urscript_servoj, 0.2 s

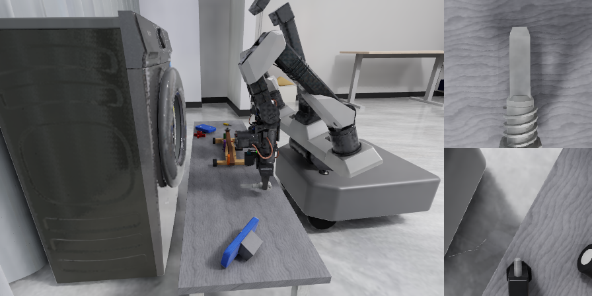R joints 69 137 -86 29 -21 -51, 153 39 384, 1 1 -100, 89 45 1, 34. L joints -2 115 -24 -23 -1 10, 215 328 343, -2 -1 -100, -18 -98 2, 19. Camera 451 1023 770, -12 -92 -37, -99 13 -1
servoj([1.1965, 2.3898, -1.5010, 0.5011, -0.3644, -0.8905]) # right
rq_move(156) # right
servoj([-0.0346, 2.0082, -0.4236, -0.3984, -0.0246, 0.1720]) # left
rq_move(201) # left

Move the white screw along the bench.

rq_move(152) # right
servoj([-0.1755, 1.9971, -0.4212, -0.3795, 0.0022, -0.2462]) # left
rq_move(255) # left
